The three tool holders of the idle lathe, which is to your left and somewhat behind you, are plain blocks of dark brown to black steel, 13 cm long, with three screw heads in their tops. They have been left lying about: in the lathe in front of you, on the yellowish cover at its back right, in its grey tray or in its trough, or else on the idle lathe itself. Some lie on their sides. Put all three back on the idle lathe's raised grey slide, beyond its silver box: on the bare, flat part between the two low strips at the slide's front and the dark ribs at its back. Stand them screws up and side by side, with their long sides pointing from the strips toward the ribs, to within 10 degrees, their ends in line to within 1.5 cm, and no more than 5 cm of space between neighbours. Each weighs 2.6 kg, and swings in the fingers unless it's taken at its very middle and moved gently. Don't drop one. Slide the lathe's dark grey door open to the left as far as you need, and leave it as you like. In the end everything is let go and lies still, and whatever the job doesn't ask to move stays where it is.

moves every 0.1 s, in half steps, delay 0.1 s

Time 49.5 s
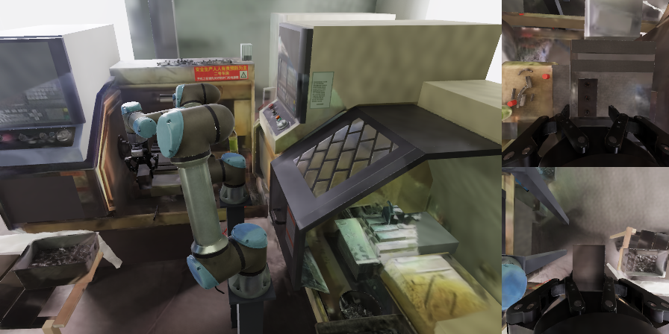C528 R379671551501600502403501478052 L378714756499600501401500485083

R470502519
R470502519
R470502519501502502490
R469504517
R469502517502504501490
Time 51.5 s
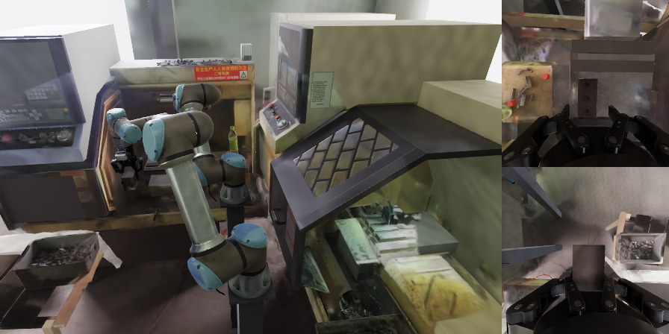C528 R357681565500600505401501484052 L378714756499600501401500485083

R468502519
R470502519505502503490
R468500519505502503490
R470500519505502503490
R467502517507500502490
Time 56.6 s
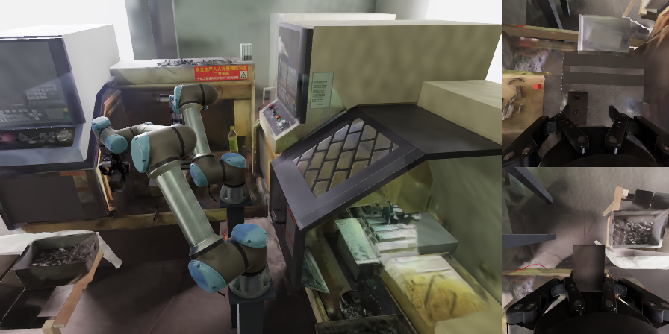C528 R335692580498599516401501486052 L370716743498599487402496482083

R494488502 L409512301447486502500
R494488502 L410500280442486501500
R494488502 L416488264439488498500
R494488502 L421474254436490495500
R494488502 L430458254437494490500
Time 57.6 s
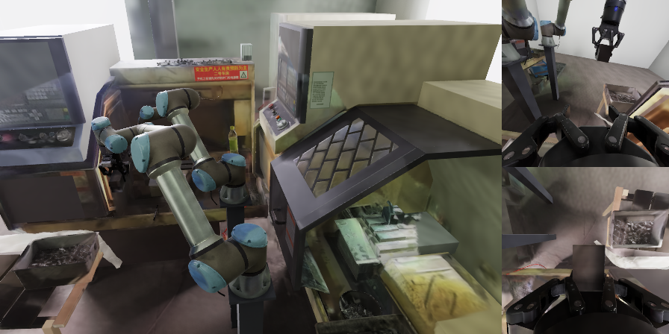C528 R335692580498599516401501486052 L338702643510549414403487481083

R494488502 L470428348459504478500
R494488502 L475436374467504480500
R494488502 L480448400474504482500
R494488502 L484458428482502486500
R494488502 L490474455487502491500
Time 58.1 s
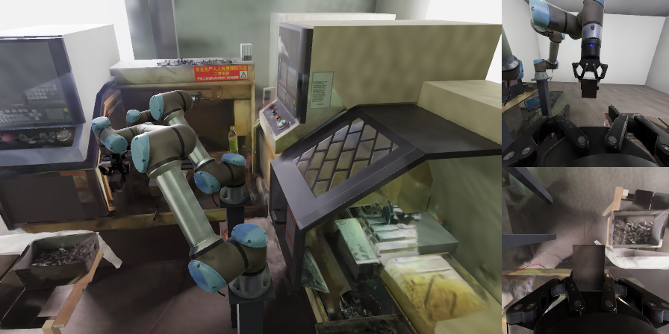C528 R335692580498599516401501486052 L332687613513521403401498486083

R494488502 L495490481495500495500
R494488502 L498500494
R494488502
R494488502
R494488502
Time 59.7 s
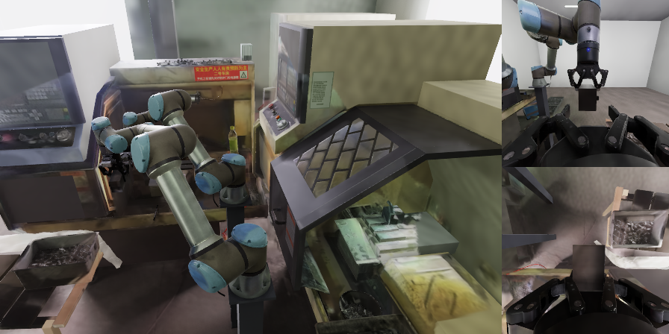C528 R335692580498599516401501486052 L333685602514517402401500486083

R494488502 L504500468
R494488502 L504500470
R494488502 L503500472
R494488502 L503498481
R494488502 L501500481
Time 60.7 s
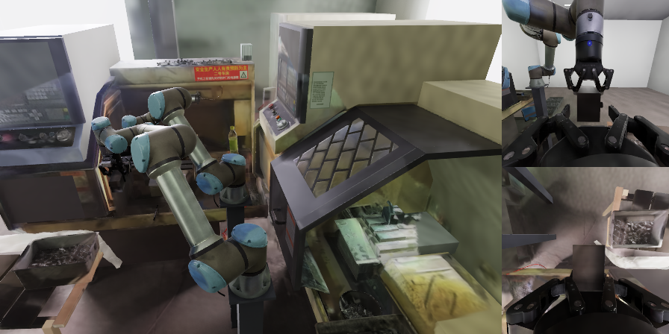C528 R335692580498599516401501486052 L334686592514517402401500486083

R494488502 L502500485
R494488502 L501500487
R494488502 L501500489
R494488502 L501498489500502500489
R494488502 L502498491500502500489
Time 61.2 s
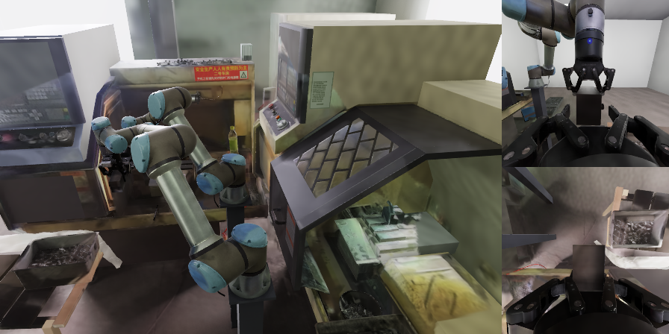C528 R335692580498599516401501486052 L334687589514517402401500486083

R494488502 L502500491501500502489
R494488502 L500500492
R494488502 L502500491
R494488502 L502498493
R494488502 L500498494
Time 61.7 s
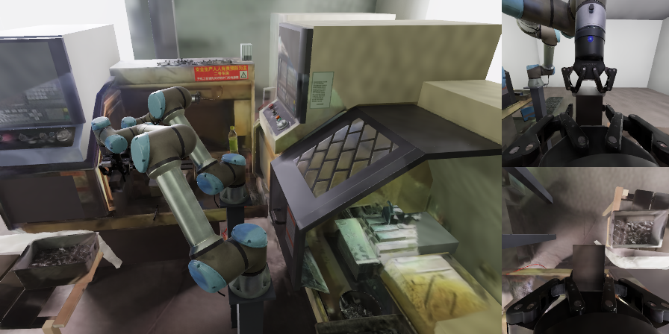C528 R335692580498599516401501486052 L335687588514517402401500486072

R494488502 L500498494
R494488502 L500498494
R494488502 L501498496
R494488502 L499498496
R494488502 L500498494
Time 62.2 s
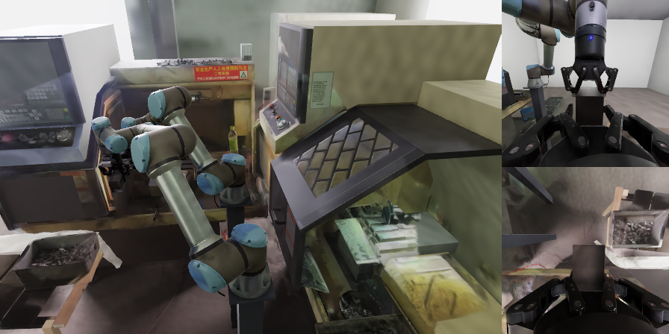C528 R335692580498599516401501486052 L335687586514517402401500486072

R494488502 L500500494
R494488502 L500500494
R494488502 L500500494
R494488502 L500498494
R494488502 L501498496500502500489
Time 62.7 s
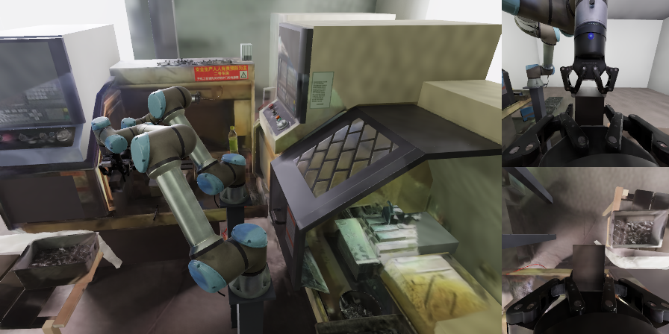C528 R335692580498599516401501486052 L335687585514517402401500486072

R494488502 L499496498500502500489
R494488502 L500496500500500500483
R494488502 L501496502500500500494
R494488502 L501498502500500500460
R494488502 L500500500500500500460
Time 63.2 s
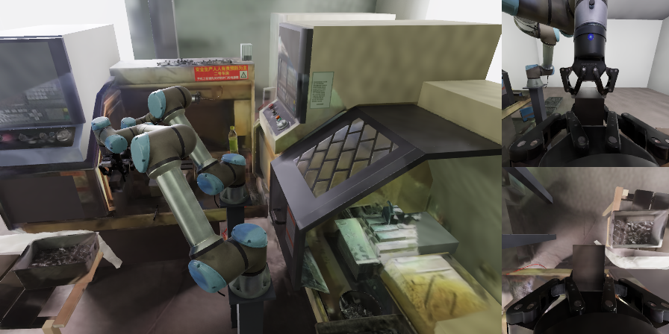C528 R335692580498599516401501486052 L335687585514517402401500486054

R494488502 L498498501500500500460
R494488502 L500498500500500500460
R494488502 L500498500500500500460
R494488502 L500498500500500500460
R494488502
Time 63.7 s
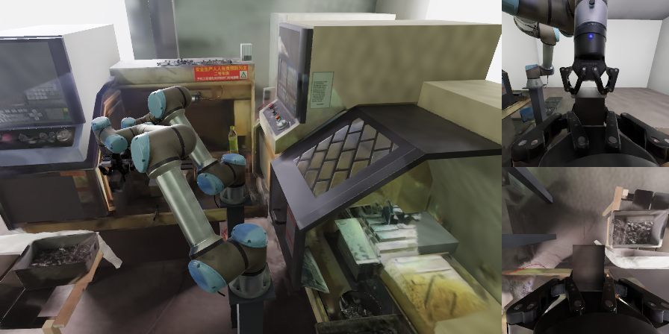C528 R335692580498599516401501486052 L335687585514517402401500486052

R494490502
R494490502
R494490502
R494490502
R494490502
R494490502
R494490502
R495488505505500503490 L501498504504500501490
R496488509509500502490 L502496508506500500490
R497486519516500504490 L504494515515500502490
R498484523520500505490 L503492520518500503490
R500480531524500506490 L505488526524500504490
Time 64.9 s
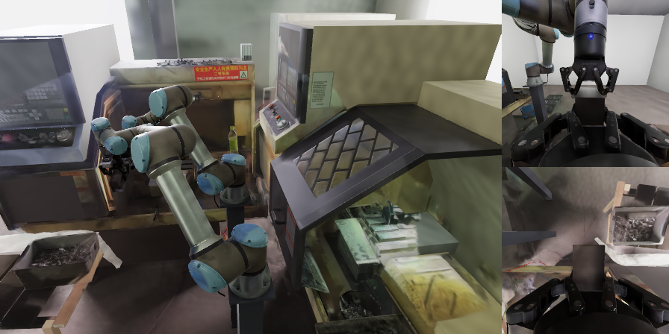C528 R335691582498598522401501487052 L335686587513523404401500486052

R501480533528500505490 L506488528526500503490
R499480527522500504490 L506490523521500502490
R499480527522498504490 L506490523521500502490
R499480527524498504490 L505490526521500502490
R499480525524498504490 L506490523519500503490
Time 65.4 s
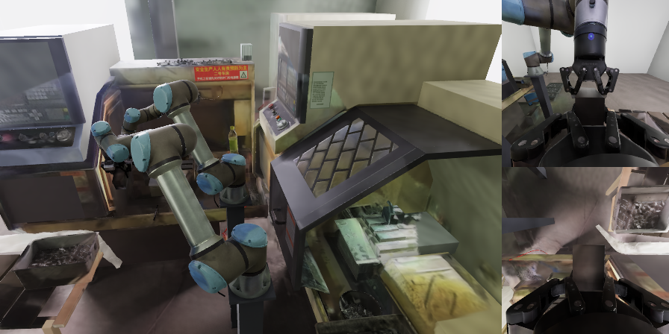C528 R336690589496592538401501487052 L336684592512540409401500486052

R499480525522500504490 L504490522519500503490
R499480527522500506490 L505490526521500502490
R499480525522500506490 L504492524521500502490
R501482525522500504490 L506492523521500502490
R499480525524500504490 L504490524524500504490
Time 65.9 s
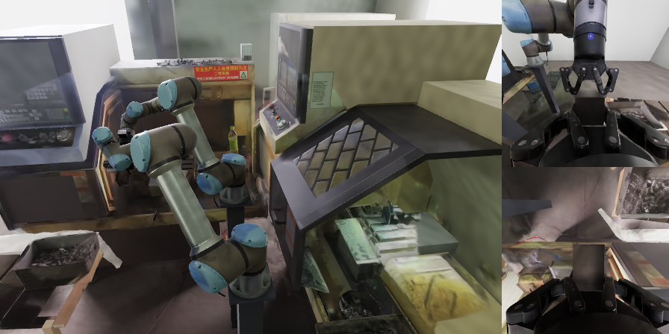C528 R337688595493585553401500487052 L337682597512554417401500487052

R499482525522498504490 L504492524521500502490
R498484523522498504490 L504494524519500503490
R499484527524498504490 L505494526521500502490
R499484525522500504490 L504492524521500502490
R499484525522500504490 L504492524521500502490
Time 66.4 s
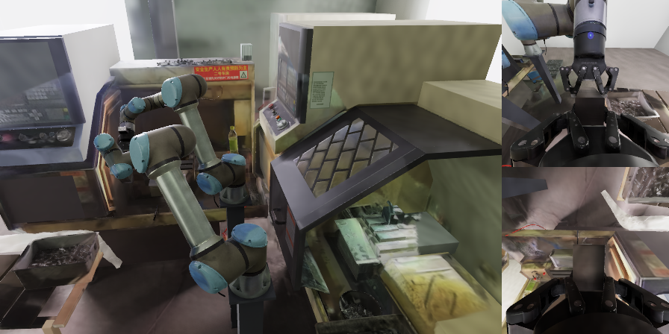C528 R338687601492574566401501486052 L338680603510567427401500487052

R499484525524500506490 L504492524522500504490
R498484523522500504490 L504494524519500503490
R498484523522500504490 L504492522521498502490
R499484525524498504490 L504492524523498502490
R498482523522498504490 L504490524522500504490
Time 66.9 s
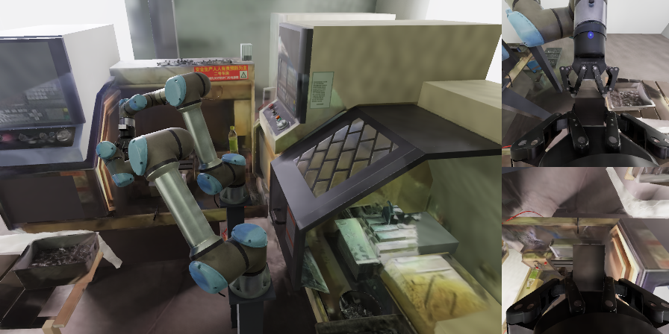C528 R339685607490561579401500487052 L339678608509580440401500486052

R500486523522500504490 L506494523519500503490
R499484525522500504490 L504492524522500504490
R499486525522500504490 L504492524521500502490
R501484525522498504490 L504492524521500502490
R501486525524498504490 L504492524523500502490
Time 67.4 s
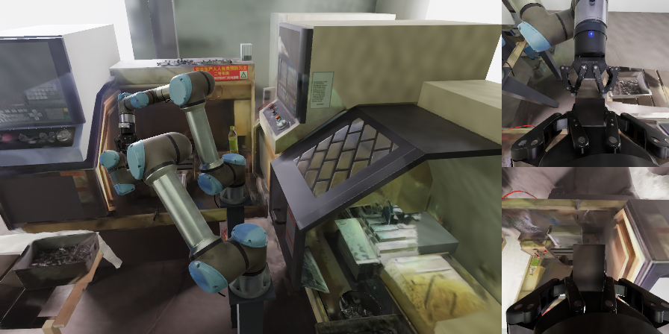C528 R339683612489549587401501487052 L340677612507588452401500486052

R500486523522500504490 L504492524521500502490
R500486523520500505490 L504492522522500504490
R500486523520500505490 L504492522520500505490
R501486525522498504490 L506492523522500504490
R500486521519500503490 L503492520519500503490
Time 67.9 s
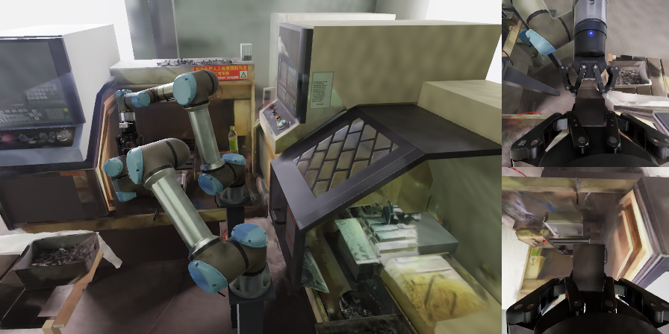C528 R340682618488534593401500487052 L341676617505594467401500486052

R499488519518500503490 L503494518517500502490
R499488519518500503490 L503494518517500502490
R500488516515498502490 L505494517515500502490
R500488515515498502490 L504494515515500502490
R497488513513498503490 L504494513513500503490
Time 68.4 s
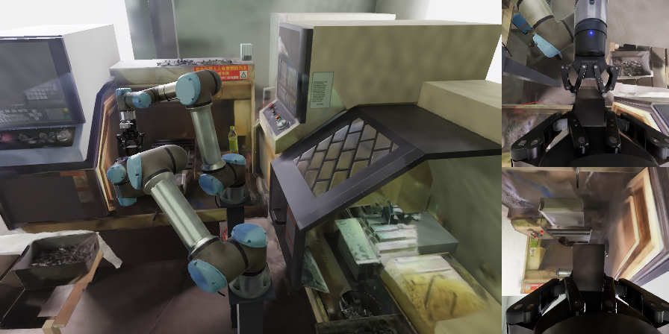C528 R341680622487521597401501487052 L342675621503598480401500486052

R497490513513500503490 L501494512511500501490
R499490511511500503490 L503496512511500501490
R498490509511500501490 L503496510509500502490
R498490509509498502490 L503496510509500502490
R498492507507498502490 L502496508506500500490
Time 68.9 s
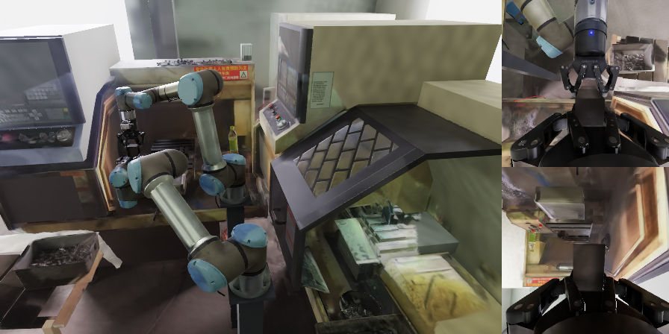C528 R341679625487513598401501487052 L342674623502599488401500486052

R497492505507498502490 L502496506506500500490
R497492505507500502490 L502496506506500500490
R497492505507500502490 L502496506507500502490
R497494505507500502490 L502498506506500500490
R497494505506498500490 L502498506
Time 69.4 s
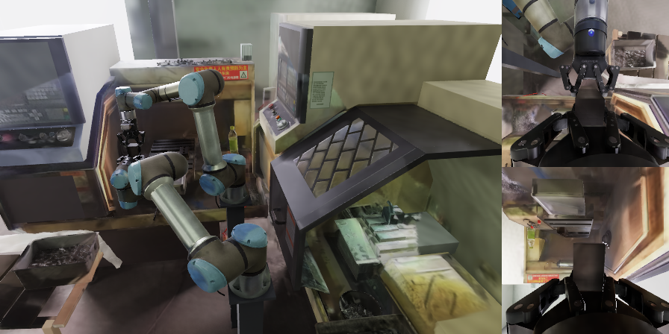C528 R342679627487508599401500487052 L343673625501600492401500486052

R497494505 L502496506504500501490
R497494503504498501490 L502496506504500501490
R497494505505500503490 L502496506507500502490
R497494503507500502490 L502496506
R497494505507498502490 L502496506506500500490
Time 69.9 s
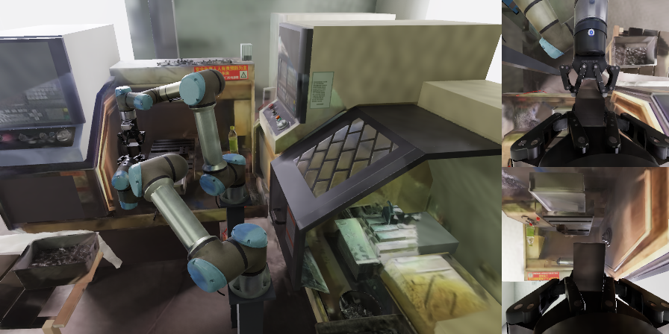C528 R342678628487505599401500487052 L343673626501600496401500486052

R497494503 L501498504
R497494503504498501490 L502496506506500500490
R497494503504500501490 L501496504
R497494503 L501496504
R496496501
